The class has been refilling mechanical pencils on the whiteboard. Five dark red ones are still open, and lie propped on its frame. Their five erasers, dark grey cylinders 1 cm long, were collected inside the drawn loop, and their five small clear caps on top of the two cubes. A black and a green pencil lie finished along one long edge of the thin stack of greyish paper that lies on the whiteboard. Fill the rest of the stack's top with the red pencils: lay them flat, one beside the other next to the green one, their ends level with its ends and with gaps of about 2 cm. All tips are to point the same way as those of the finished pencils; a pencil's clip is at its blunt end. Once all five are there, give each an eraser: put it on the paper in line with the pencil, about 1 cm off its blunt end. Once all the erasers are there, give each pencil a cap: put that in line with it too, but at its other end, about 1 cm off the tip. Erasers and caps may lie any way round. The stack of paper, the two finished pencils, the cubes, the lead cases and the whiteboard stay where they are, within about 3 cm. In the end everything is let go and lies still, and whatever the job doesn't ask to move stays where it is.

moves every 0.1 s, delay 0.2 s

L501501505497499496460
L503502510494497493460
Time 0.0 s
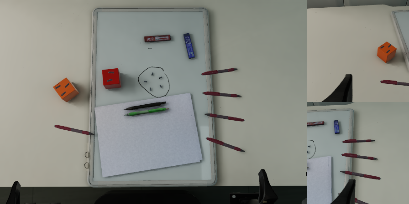C579 R569652241496552585600505502100 L418642236499552586600505499100

L505505517490495487460
L507506523488493484462
L509507526488491481475
L510507528487491481491
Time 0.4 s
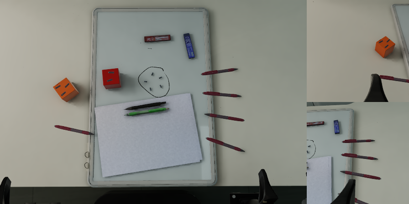C579 R569652241496552585600505502100 L418644239500559581600498502046

L511509528487490481500
L510511529487489482500
L511514528487488483500
L511516528486487483500
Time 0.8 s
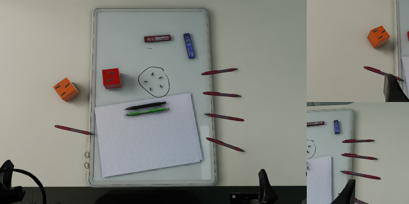C579 R569652241496552585600505502100 L421648247504571570597481514029

L512518527486486484500
L510519527486486486500
L511522526486485486500
L511524525486485487500
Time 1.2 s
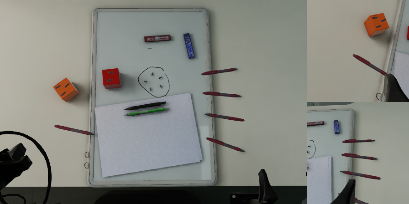C579 R569652241496552585600505502100 L424654255508581557589468532029

L512527524486484488500
L513528523486484488500
L513531521486483489500
L513532520486483490500
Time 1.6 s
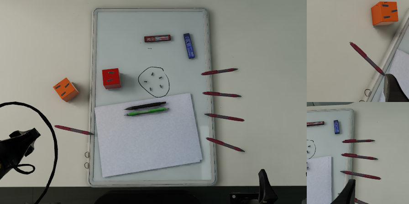C579 R569652241496552585600505502100 L427662261511589544578465552029

L513535518485482491500
L513536516485481492500
L513538514485481493500
L512539512486481493500
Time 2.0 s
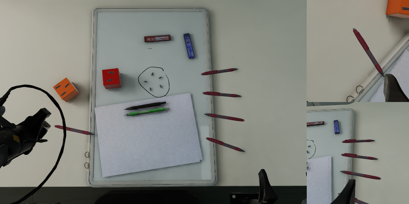C579 R569652241496552585600505502100 L430674267512595528564471571029

L512540509486481495500
L511540507486482496500
L508528505491487497500
L507525503492488498500
